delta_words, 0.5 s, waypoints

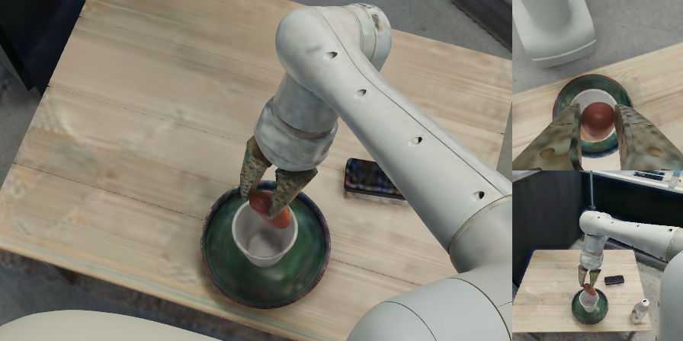R 9 1026 340, -30 87 -39, -81 -3 58, 33. Camera 1289, 0 94 35, 100 0 0

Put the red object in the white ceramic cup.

R right 2 down 16 near 5 tipnear 2 cw 2 close 33
